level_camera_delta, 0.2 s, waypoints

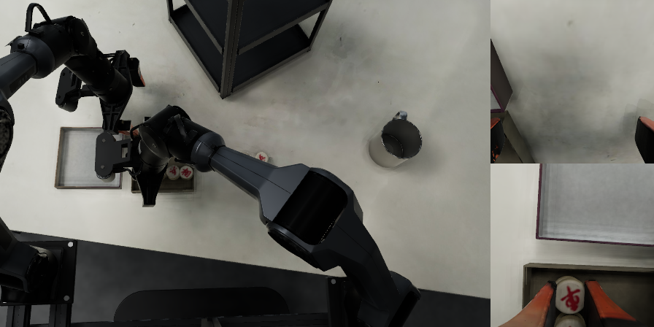R -123 831 218, -28 96 -4, -5 2 100, 24. L -147 828 351, 31 95 -2, 6 0 100, 100. Camera 858, 9 96 28, 100 -9 0

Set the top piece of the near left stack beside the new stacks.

R501479501500499500492 L500502499499501501500
